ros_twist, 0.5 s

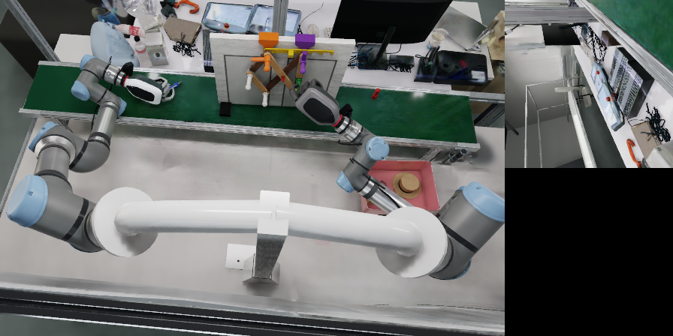R 663 -98 451, 69 51 -51, -2 72 69, 13, tips -36 114 196, -34 144 197, -24 122 123, -46 121 109, -64 115 91. L 787 475 213, 53 -43 -73, -63 -78 0, 14, tips 40 113 193, 37 144 194, 26 121 119, 47 120 105, 66 113 87. Camera -203 24 1623, 40 3 -92, 8 -100 0

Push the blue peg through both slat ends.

right_twist: {linear: {x: 0.000, y: 0.000, z: 0.000}, angular: {x: 0.00, y: 0.00, z: 0.00}}
right_gripper: {position: 0.000}
right_thumb: {thumb_x: 0.000, thumb_y: 0.000, thumb_z: 0.000}
right_index: {index_x: 0.000, index_y: 0.000, index_z: 0.000}
right_middle: {middle_x: 0.000, middle_y: 0.000, middle_z: 0.000}
right_ring: {ring_x: 0.000, ring_y: 0.000, ring_z: 0.000}
right_little: {little_x: 0.000, little_y: 0.000, little_z: 0.000}
left_twist: {linear: {x: 0.000, y: -0.001, z: 0.065}, angular: {x: 0.00, y: 0.00, z: 0.00}}
left_gripper: {position: 0.000}
left_thumb: {thumb_x: 0.000, thumb_y: 0.000, thumb_z: 0.000}
left_index: {index_x: 0.000, index_y: 0.000, index_z: 0.000}
left_middle: {middle_x: 0.000, middle_y: 0.000, middle_z: 0.000}
left_ring: {ring_x: 0.000, ring_y: 0.000, ring_z: 0.000}
left_little: {little_x: 0.000, little_y: 0.000, little_z: 0.000}
